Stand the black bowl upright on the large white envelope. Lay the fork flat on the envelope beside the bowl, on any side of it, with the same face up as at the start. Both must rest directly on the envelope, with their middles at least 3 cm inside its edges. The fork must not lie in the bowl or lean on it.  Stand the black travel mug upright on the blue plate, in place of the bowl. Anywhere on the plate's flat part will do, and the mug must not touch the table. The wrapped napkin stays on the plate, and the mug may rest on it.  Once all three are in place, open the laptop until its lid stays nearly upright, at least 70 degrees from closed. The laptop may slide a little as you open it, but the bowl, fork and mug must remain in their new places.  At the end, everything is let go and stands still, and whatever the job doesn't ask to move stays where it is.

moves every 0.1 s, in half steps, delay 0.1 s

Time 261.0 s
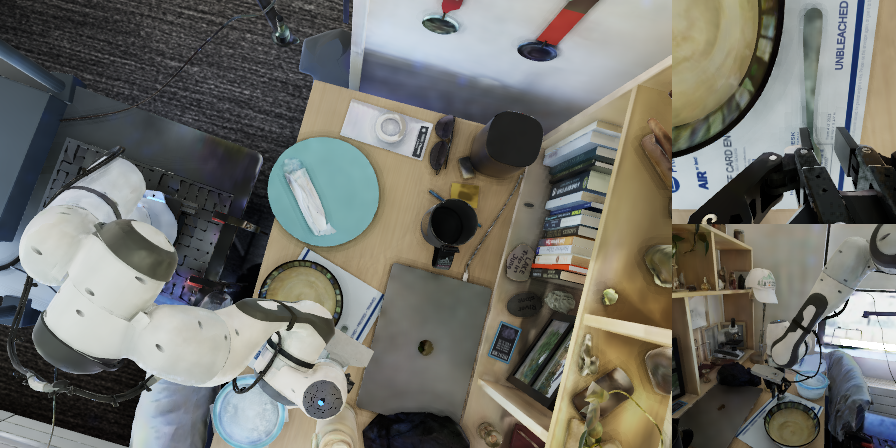C586 R491830190499600499586501449025e419686239

R540390571502494497504
R546418584502492497500
R547442587504492498500
R536468566504494498500
R537472561504496498500
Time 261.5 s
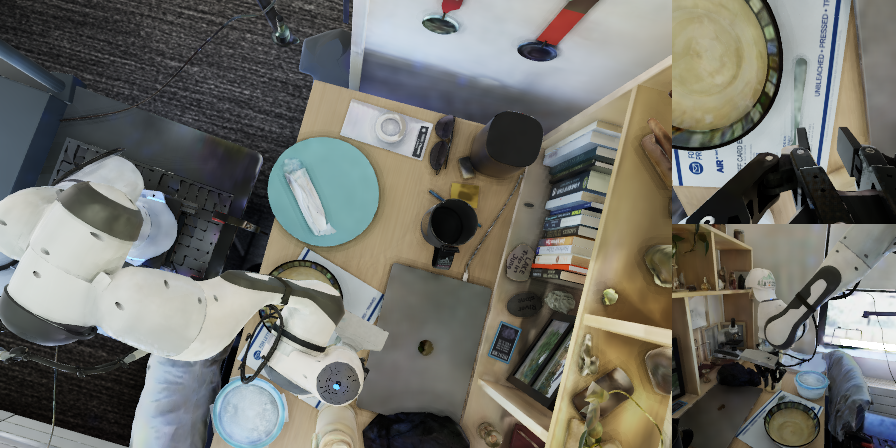C586 R498811202499600498589500454029e412678249

R541470562504496498500
R549464569506494499500
R546468558504496498500
R551464561504494498506
R553462562504494498506
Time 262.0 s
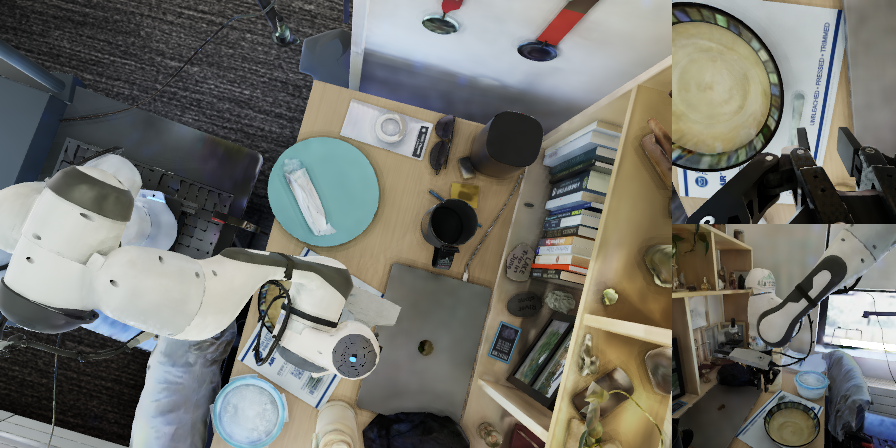C586 R503805213499600498591500458030e411677253

R559458568506494499500
R552466557506496499500
R554468560507494497500
R556468564507494497500
R563466573507494497500
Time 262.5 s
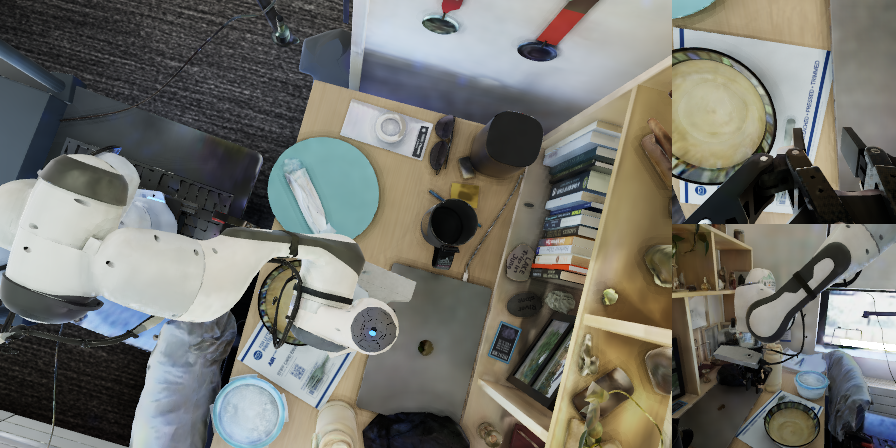C586 R510799223499600498593500463035e410676256

R554472560506496499500
R558474565506494499505
R560476569506494499505
R566476575506492499500
R560484562506494499500
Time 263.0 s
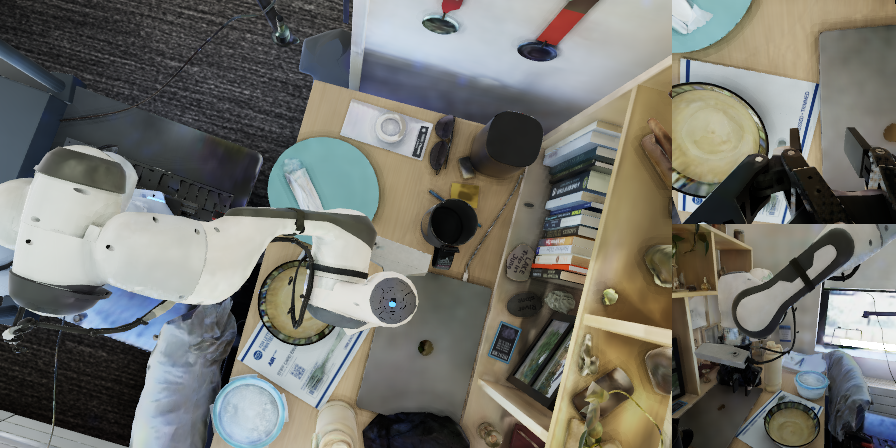C586 R518792235499600498594500467041e411676259

R564488564506496499500
R567492566
R574492573
R566496561
R569498563
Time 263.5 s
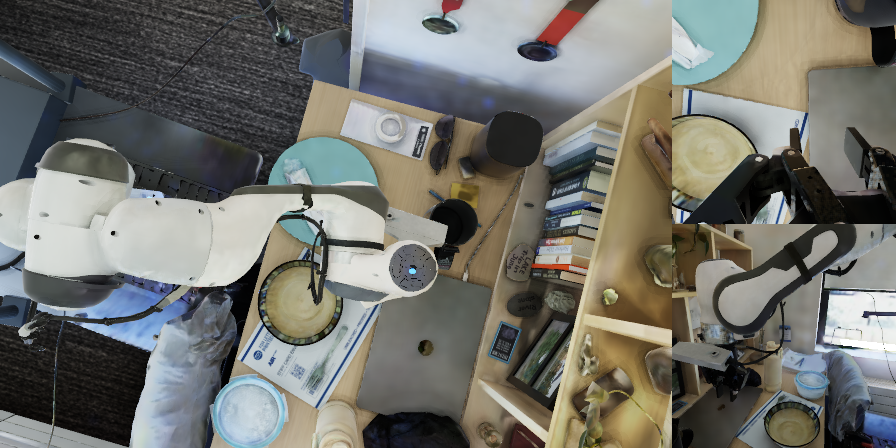C586 R525788248500600498595499469041e414677261

R572498565
R577498573
R568500560
R569504563
R568506560
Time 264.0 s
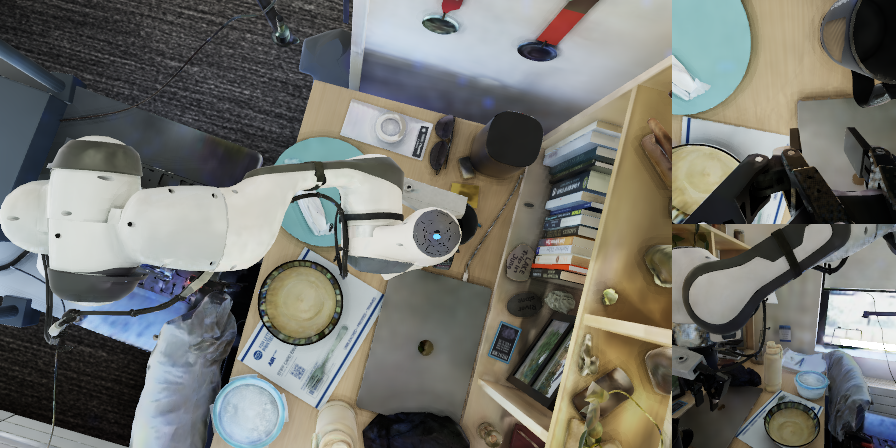C586 R533785260500600499595499469041e419679262

R568506560
R563508557
R559508549
R553510540
R548510533
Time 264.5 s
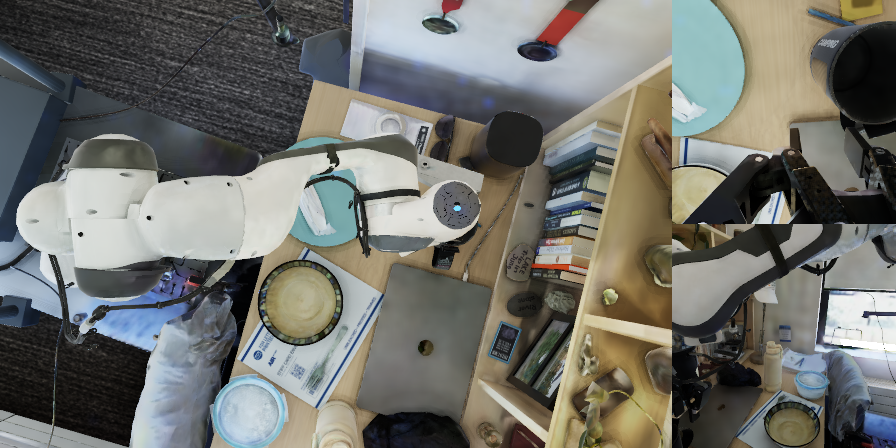C586 R540784269500600498595499469041e424682263

R542510527
R541512526
R539512525
R537512524
R536512525
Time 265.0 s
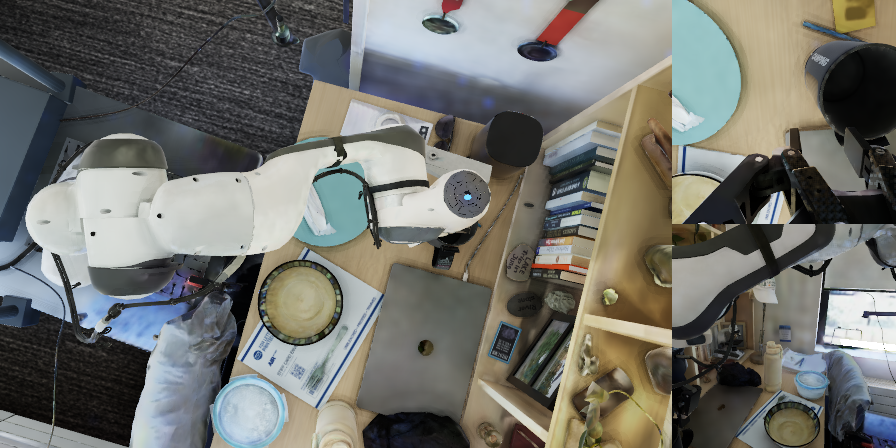C586 R543783273500600498595499469041e427684264

R534512521
R530512517
R527512513
R525512509
R525512509
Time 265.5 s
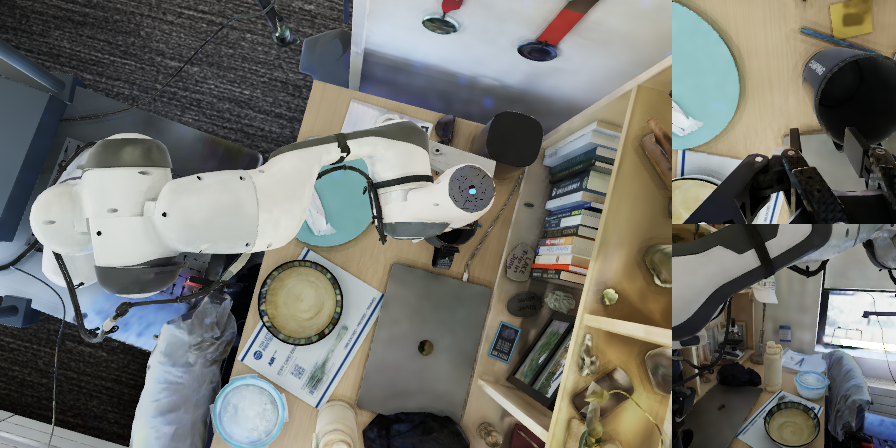C586 R544783275500600498595500469041e429685264

R524514511
R521514508
R515510507
R510506504
hold
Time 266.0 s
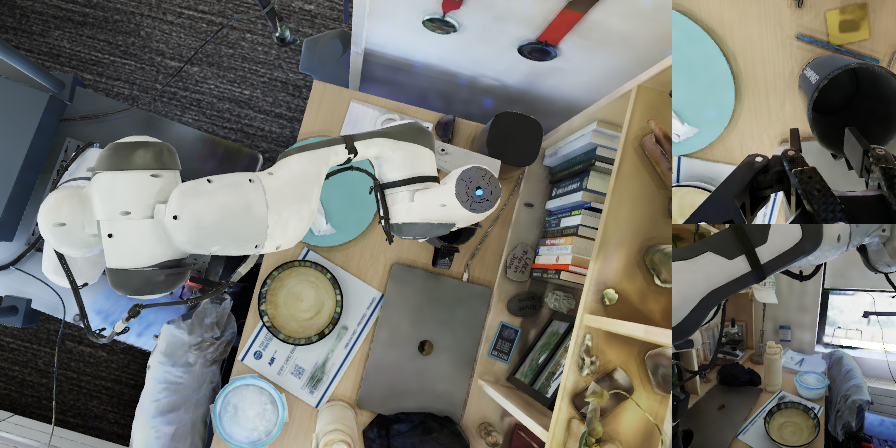C586 R547785276500600500595500469041e431687264

R498496499
R497494498
R494496498
R494496498
R494498498
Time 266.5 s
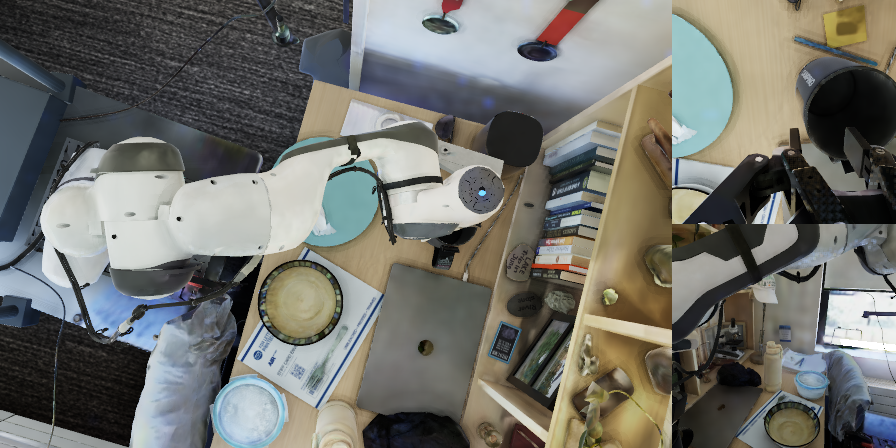C586 R548785276500600500595500469041e432687264

R494498498
R494498498
R494498498
R494498498
R494498498
R494498498
R496500500
R496500500
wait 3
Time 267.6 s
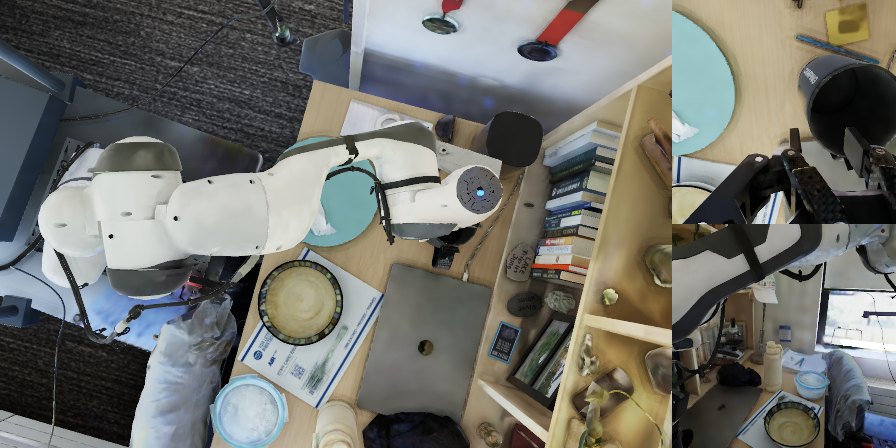C586 R547785276500600500595500469041e431687264

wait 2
R502514501
R501528503
R500552504
R504566505
R510562504
R513562501
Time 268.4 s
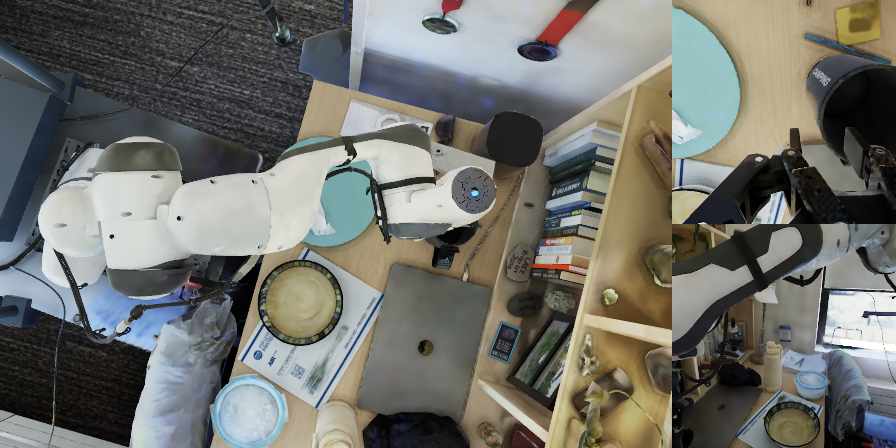C586 R545790276498600500595502470041e431687264

R517554499
R520550498
R520542498
R519536500
R519534500
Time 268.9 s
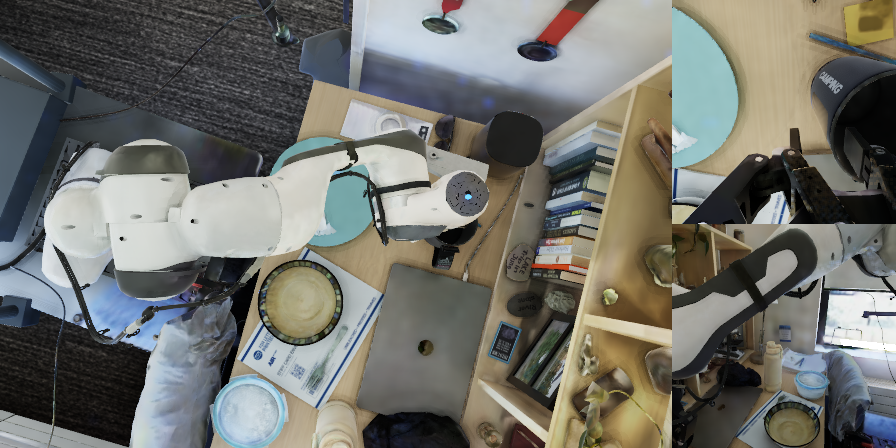C586 R544798276498600501595502470041e433689263

R519532500
R519530500
R519530500
R519528500
R521524501498500496460
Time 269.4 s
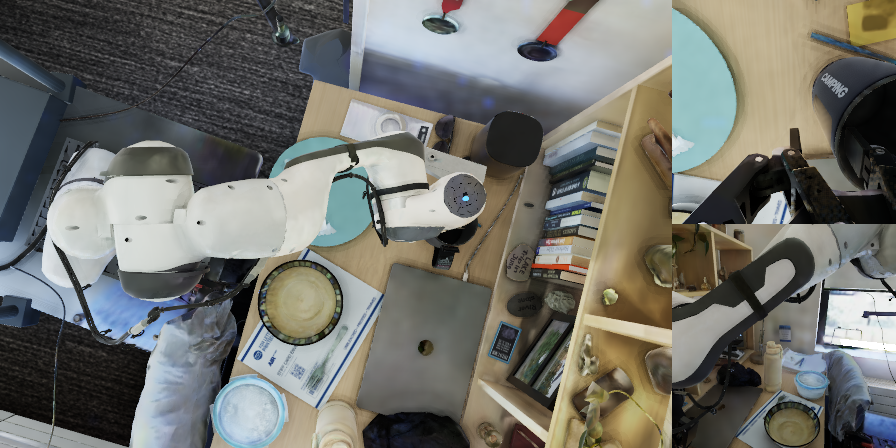C586 R544801276498600501595502470041e434689263

R521520501498500496460
R521516501498500496463
R521514501499500494474
R519514503499500494484
R513514501498500499493
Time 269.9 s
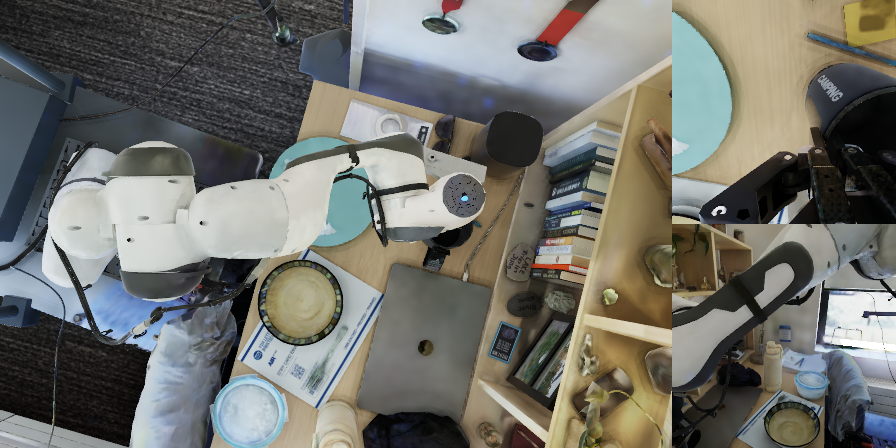C586 R545802276499600500595501470008e435690263

R511516502500500500493
R511514502500500500493
R510514499
R510514499
R510514499
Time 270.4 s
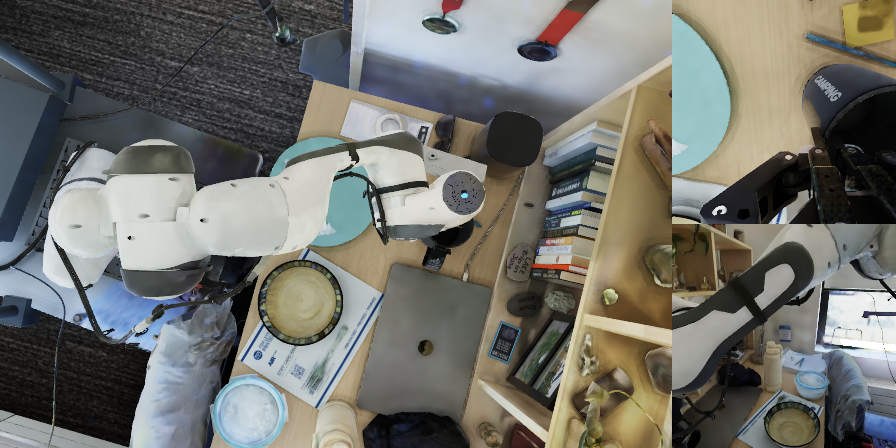C586 R545802277500600500595500470008e435690263

R510514499
R510514499
R510514499
R510514499
R510514499
R510514499
R510514499
R510514499
R510514499
R510498499
R513484499
R510452499
R507422500
R478416512
R446418525
R423428536
R399446543
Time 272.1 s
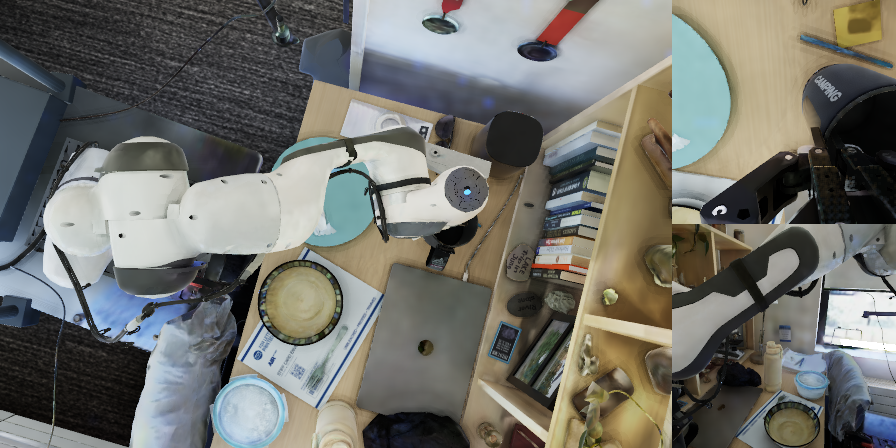C586 R545795277501600499595499470008e432687264

R386460541
R382470541
R405474530
R410476530
R411476531
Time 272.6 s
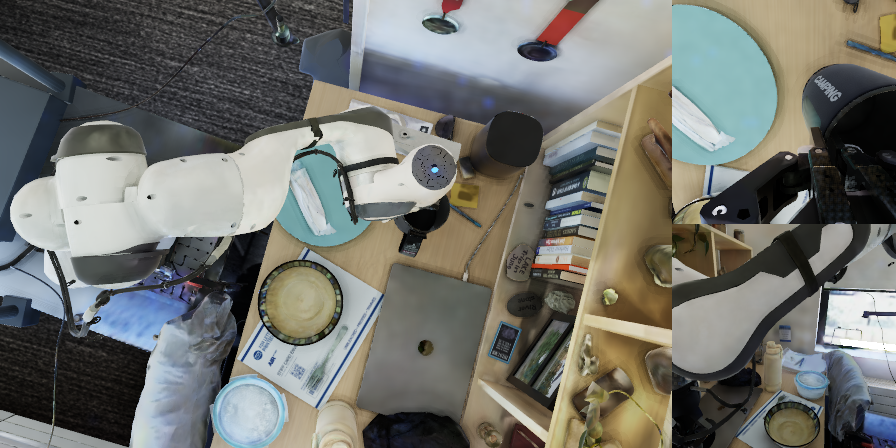C586 R529792284498600499596502471008e421680268

R404476536503502495493
R421476531503502495493
R417474530502502494493
R413474532502502494493
R404476536502502494493
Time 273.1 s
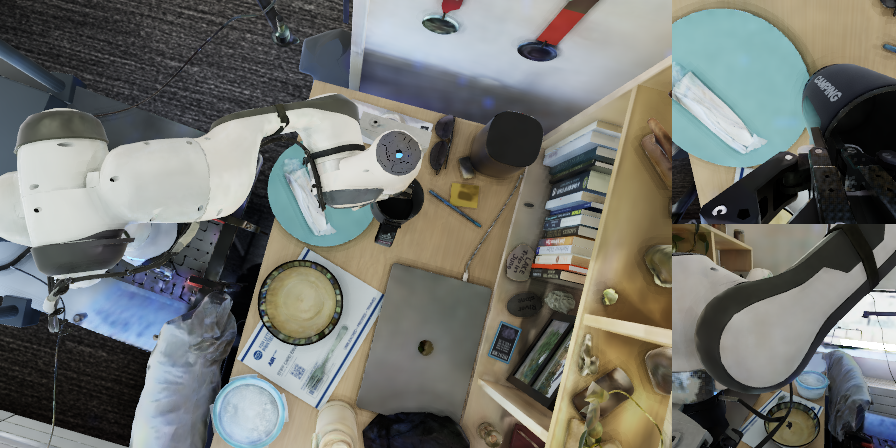C586 R516792290498600499596502471008e410675270

R422476529502502494493
R418476528502502494493
R415476529502502494493
R408478534503502495493
R426478527502502494493
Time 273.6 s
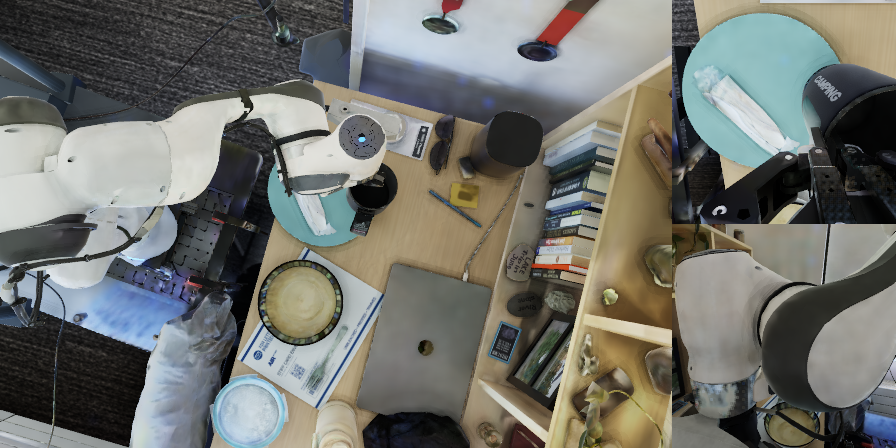C586 R502792296497600499596502471008e399672273

R423484527502502494493
R423490527502502494493
R423496527502502494493
R436496523502502494493
R453504515502502494493
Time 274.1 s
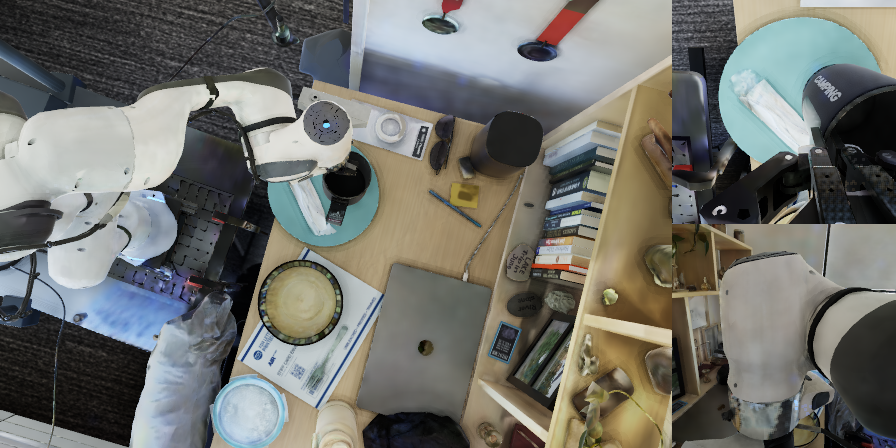C586 R488793301497600499596503471008e389670275

R469510508502504494493
R480514506502504494493
R487514506502504494493
R490510508503502495493
R495504508
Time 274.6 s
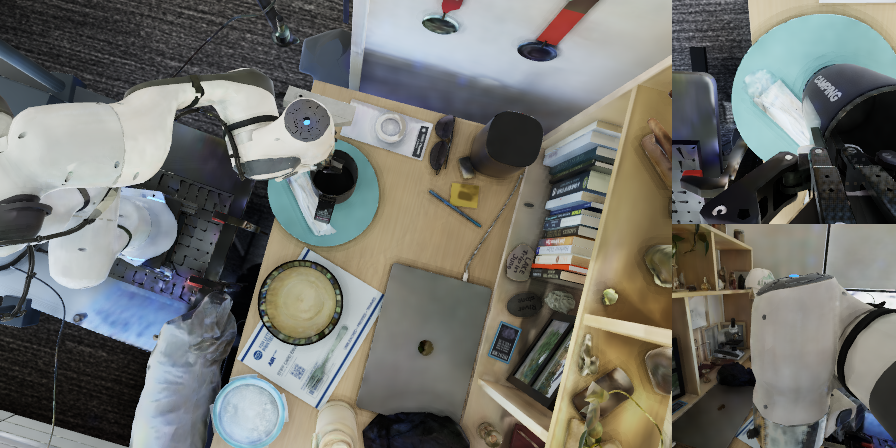C586 R483797303498600499595502470008e385670276

R500502507
R502504508
R504508509
R504510509
R504506509
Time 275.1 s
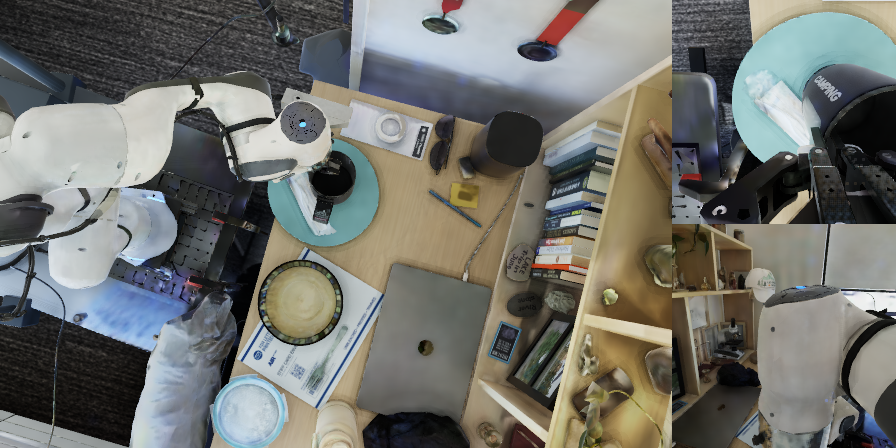C586 R482800302499600499596501470008e386670276

R505500508
R503500507
R503500507
R503500507
hold
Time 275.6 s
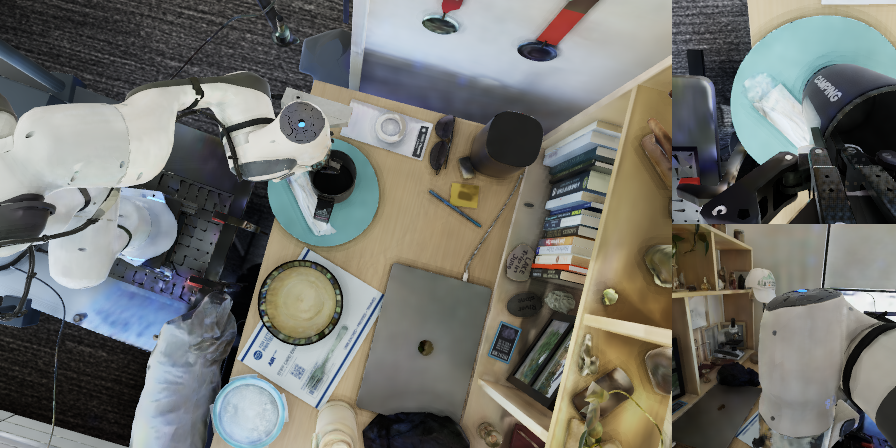C586 R482800303500600500595500470008e386670276

hold
hold
hold
hold
hold
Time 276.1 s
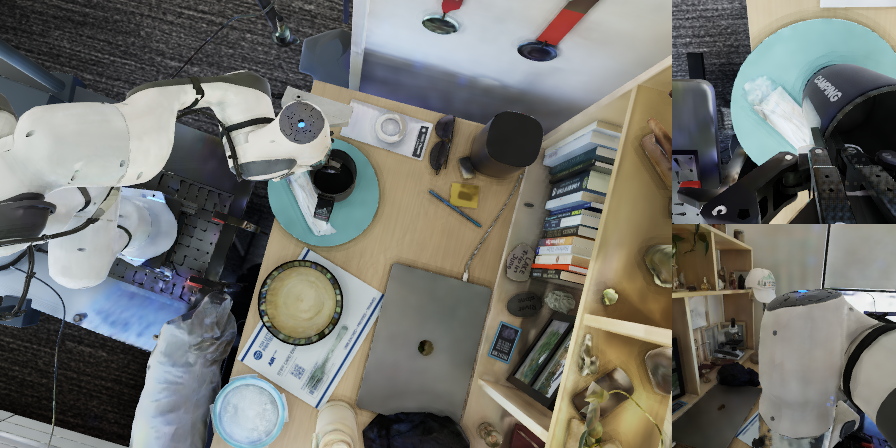C586 R482800304500600500595500469008e386670276

hold
R499500497500500500533
R499500497500500500533
R499500497500500500531
R498500499500498500521
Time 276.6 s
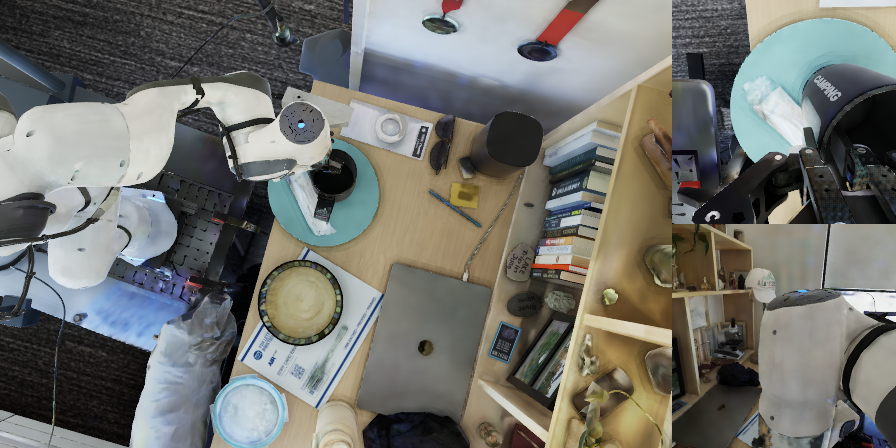C586 R482800304500600500595500469024e386670276

R498500499500498500511
hold
hold
hold
hold
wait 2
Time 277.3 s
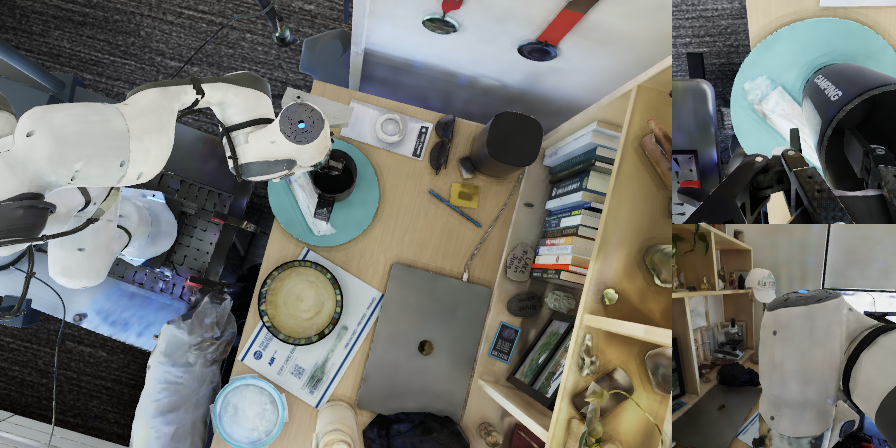C586 R482801303500600500595500469041e386670276

hold
hold
R500480500
R500462500
R504430490
R506402480
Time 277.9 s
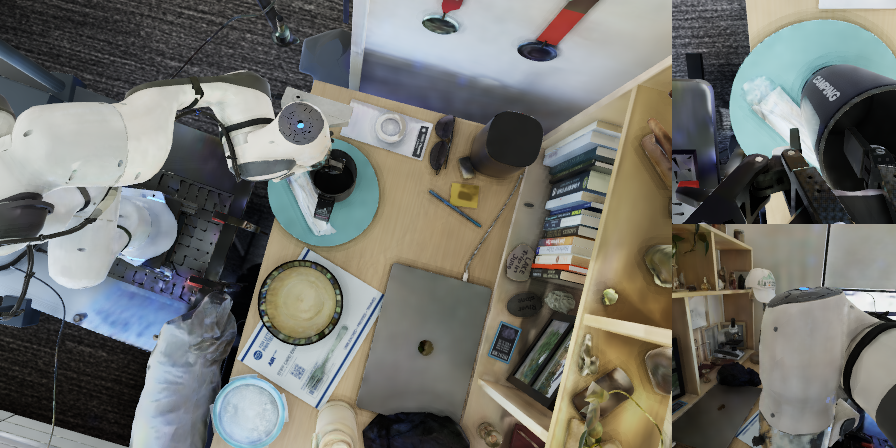C586 R483799304501600501595499470041e385670276

R516414453
R523436430
R529466414
R520486427498502506500
R523496427497502508500
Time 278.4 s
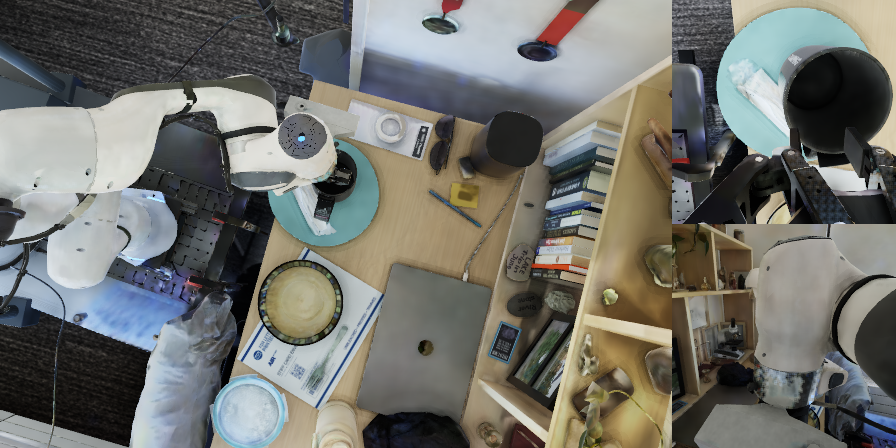C586 R487788294503600501595497470041e378670276

R528500426497500508500
R536502417497498508500
R533504429497498508500
R537506424497498508500
R539506420496498507500
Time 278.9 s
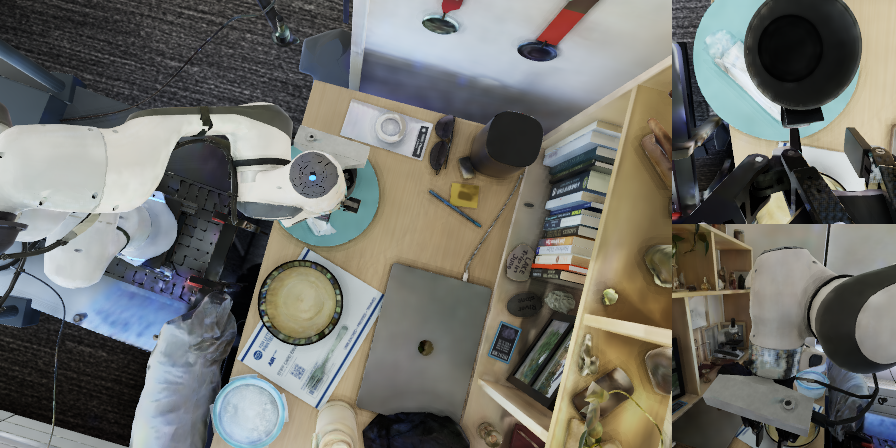C586 R491788281503600502595497469041e382670274

R544506412496500507500
R537506426496500507500
R539510423496500507500
R540514421496498507500
R546516413496498507500
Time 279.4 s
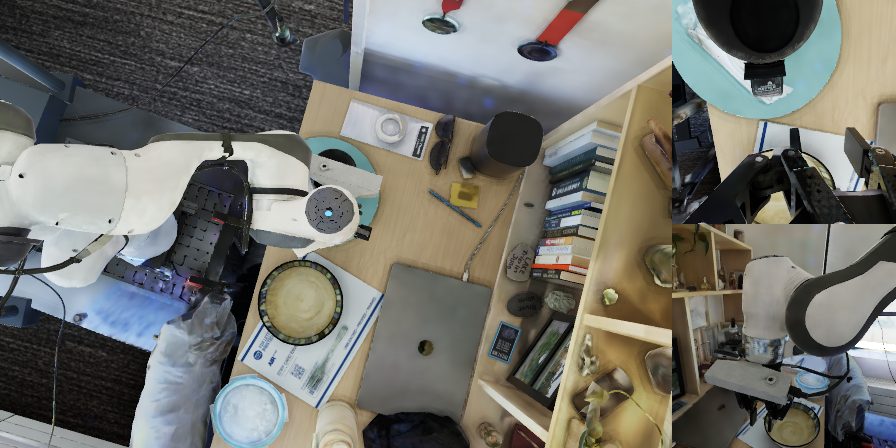C586 R497789268503600501595498469041e388670272

R540516426498498506500
R542522422498498503500
R543528421496498502500
R549534412494498498500
R541530429
